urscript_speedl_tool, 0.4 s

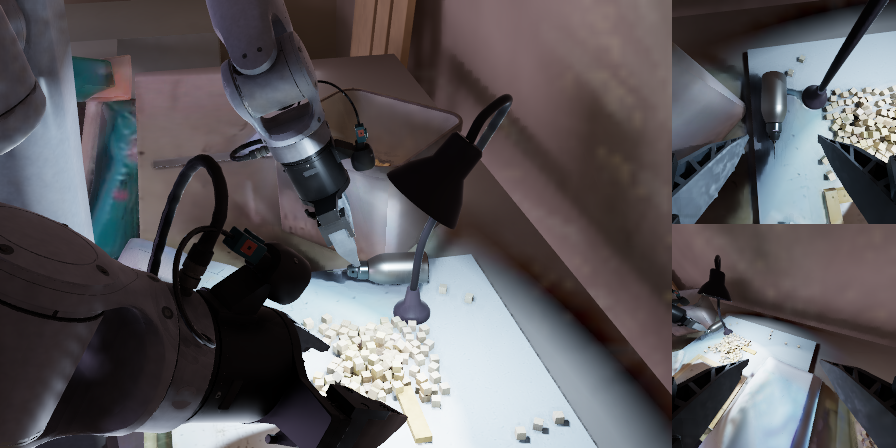R 12 370 416, 66 57 49, 59 1 -81, 82. L 16 584 919, 38 92 3, 6 0 -100, 80. Camera 655, 0 51 86, 100 0 0

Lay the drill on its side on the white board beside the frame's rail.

speedl(in_tool([0.000, 0.000, 0.000, 0.00, 0.00, 0.00]), a=5) # right
rq_move(2) # right
speedl(in_tool([0.018, -0.016, 0.042, 0.11, 0.51, -0.14]), a=5) # left
rq_move(63) # left
